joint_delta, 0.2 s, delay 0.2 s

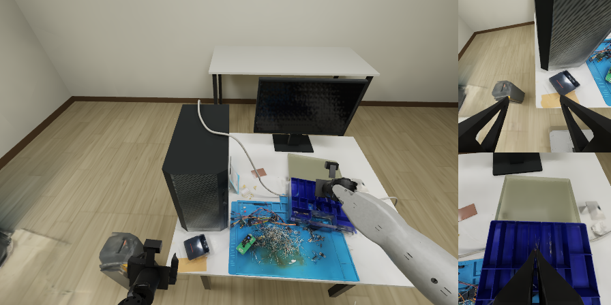R joints -19 -40 33 89 -77 -38 -44, 664 -317 116, 60 -11 -79, -17 -99 0, 4. L joints -37 9 4 -127 1 37 0, 386 280 144, 80 5 -59, -4 -99 -14, 89. Torso joints -135. Base. Camera 159 61 820, 71 1 -70, 1 -100 0

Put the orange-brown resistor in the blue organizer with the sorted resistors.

R490506508485504507506496 B500500500
